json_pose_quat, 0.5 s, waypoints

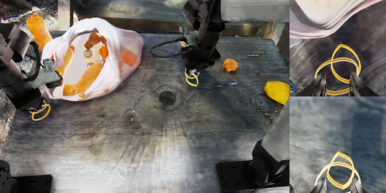R 326 -200 44, 4 2 -100, 24 -97 -1, 29. L 228 283 38, 3 0 -100, -79 -61 -3, 29. Camera -76 8 566, 51 -7 -86, -8 -100 4
{"right": {"position": [0.326, -0.200, 0.044], "rotation": [0.007, -0.992, -0.121, -0.019], "gripper": 0.029}, "left": {"position": [0.228, 0.283, 0.038], "rotation": [0.008, -0.897, 0.441, -0.014], "gripper": 0.029}}

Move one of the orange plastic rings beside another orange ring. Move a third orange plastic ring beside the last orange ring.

{"right": {"position": [0.314, -0.204, 0.021], "rotation": [0.002, -0.994, -0.113, 0.006], "gripper": 0.000}, "left": {"position": [0.216, 0.281, 0.020], "rotation": [-0.001, -0.899, 0.438, 0.009], "gripper": 0.000}}
